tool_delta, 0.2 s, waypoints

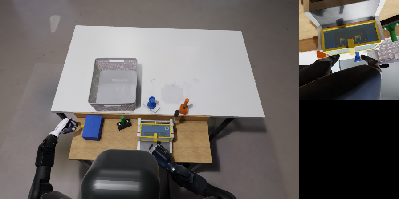R 63 1049 281, -1 60 80, -98 -15 10, 44, tips -17 89 168, -19 150 180, -22 93 113, -40 97 114, -58 100 109. L -409 1132 434, 73 67 16, -21 0 98, 0, tips -11 117 153, -11 146 160, 3 107 105, 22 112 108, 41 115 108. Camera 1141, 2 88 48, 100 -2 0

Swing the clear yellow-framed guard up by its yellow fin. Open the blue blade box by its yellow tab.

R503509499501499495491t500501500i500499500 L500500500i500500500
